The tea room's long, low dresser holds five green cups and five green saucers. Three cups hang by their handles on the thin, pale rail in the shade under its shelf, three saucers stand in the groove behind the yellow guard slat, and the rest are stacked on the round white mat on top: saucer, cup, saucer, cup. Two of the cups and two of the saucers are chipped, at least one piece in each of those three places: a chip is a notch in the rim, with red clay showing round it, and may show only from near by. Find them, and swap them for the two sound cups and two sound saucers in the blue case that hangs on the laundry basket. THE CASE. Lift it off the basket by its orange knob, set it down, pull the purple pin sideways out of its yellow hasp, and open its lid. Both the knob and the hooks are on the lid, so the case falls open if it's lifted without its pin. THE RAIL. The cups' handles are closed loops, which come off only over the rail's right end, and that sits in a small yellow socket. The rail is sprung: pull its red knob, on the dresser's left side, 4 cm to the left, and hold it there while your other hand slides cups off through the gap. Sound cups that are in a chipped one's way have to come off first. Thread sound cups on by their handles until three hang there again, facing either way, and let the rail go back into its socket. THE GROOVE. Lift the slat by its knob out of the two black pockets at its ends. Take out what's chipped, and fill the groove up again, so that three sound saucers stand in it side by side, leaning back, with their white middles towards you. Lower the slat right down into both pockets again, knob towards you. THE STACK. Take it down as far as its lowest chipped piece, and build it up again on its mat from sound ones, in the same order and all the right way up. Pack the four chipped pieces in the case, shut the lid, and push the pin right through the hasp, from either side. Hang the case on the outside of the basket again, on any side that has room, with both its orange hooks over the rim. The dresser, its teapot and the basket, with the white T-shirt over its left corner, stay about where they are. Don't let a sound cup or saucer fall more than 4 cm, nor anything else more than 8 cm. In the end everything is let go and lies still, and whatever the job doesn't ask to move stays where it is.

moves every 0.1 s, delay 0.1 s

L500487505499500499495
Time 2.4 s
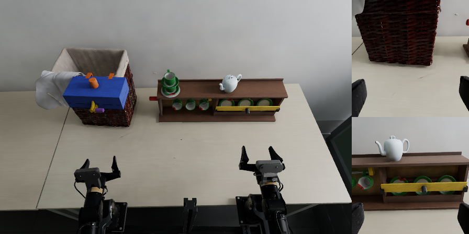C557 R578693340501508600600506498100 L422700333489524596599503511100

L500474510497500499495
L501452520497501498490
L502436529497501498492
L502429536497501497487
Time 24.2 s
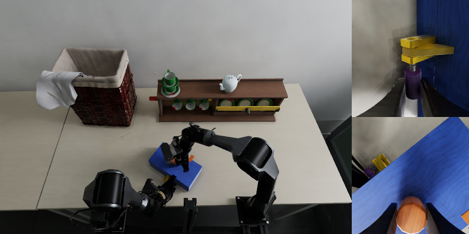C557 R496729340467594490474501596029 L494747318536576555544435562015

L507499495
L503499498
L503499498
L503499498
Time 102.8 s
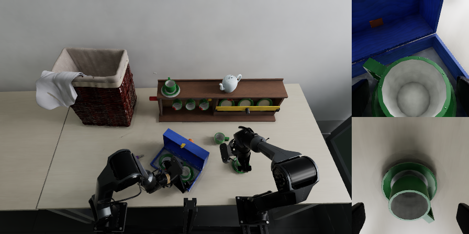C557 R574734343517599501503498600097 L510746334567562540552499414091

L496506500500501503485
L496506500500500503485
L496505500499500502485
L496505500499500502492
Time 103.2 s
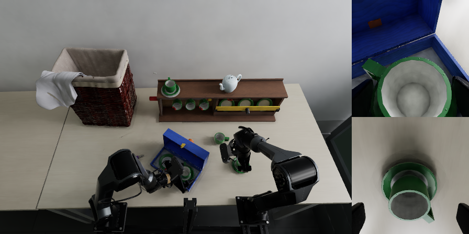C557 R574734343517599501503498600097 L510747334567562540551500414083

L496505500499500502492
L496505500499499502492
L497504499
L497504499
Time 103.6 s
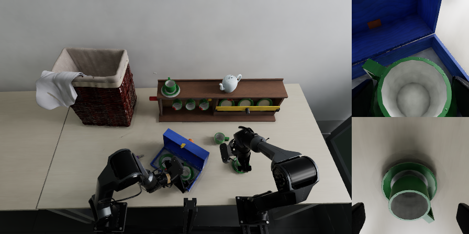C557 R574734343517599501503498600097 L510747334568562539551500414083

L497504500
L497503500
L497503500
L497503500
L497503500
L497503500
L497503500
L497503500
L497503500
L497503500
L497492500
L497480500
L489468502499497501490
L485457505500494498490
L477446512501490494490
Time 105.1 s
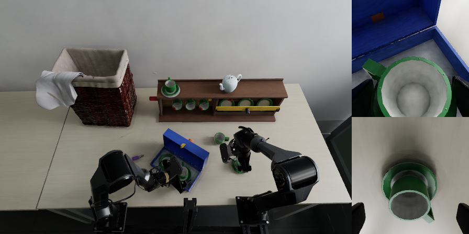C557 R574734343517599501503498600097 L506744333562568538550502414083

L469441516502487493490
L465439520502485493490
L464438522502485493490
L470437528502485493490
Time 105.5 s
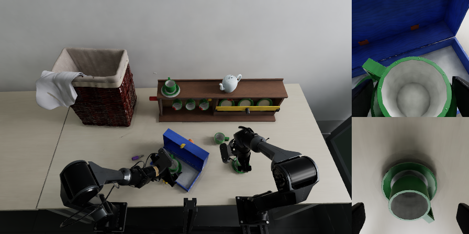C557 R574734343517599501503498600097 L494729337557568546561502420083

L475437532502486493490
L485435542503486493490
L492433549504487493490
L500436555505488493490
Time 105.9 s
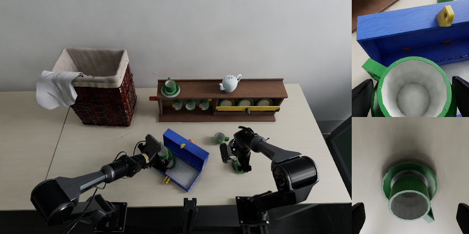C557 R574734343517599501503498600097 L484714348549569553572502430083

L504438557505489493490
L507444559504490493490
L508448560504491493490
L510450562505492494490
